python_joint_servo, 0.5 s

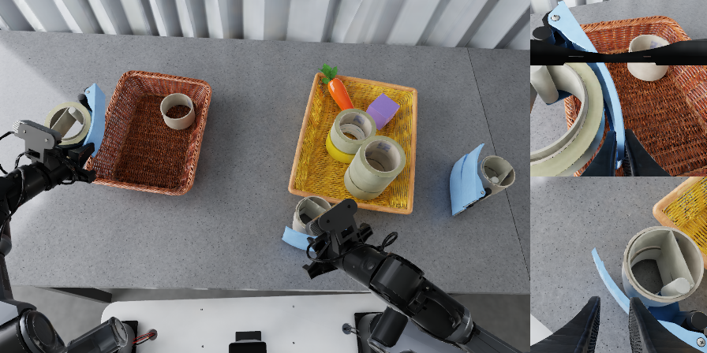R joints 52 54 -51 -11 61 21, 171 -139 164, 48 34 -81, 54 -84 -3, 20. L joints 29 84 -58 -63 50 87, 378 333 166, 77 -36 -53, -41 -91 1, 5. Camera -2 -1 868, 40 -5 -92, -4 -100 4
right.servo_j([0.901, 0.936, -0.894, -0.199, 1.061, 0.368])
right.gripper.move(0.020)
left.servo_j([0.500, 1.464, -1.008, -1.107, 0.880, 1.513])
left.gripper.move(0.005)

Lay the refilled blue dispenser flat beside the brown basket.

right.servo_j([0.906, 0.975, -0.894, -0.222, 1.037, 0.367])
right.gripper.move(0.019)
left.servo_j([0.657, 1.669, -1.083, -1.229, 0.897, 1.710])
left.gripper.move(0.000)
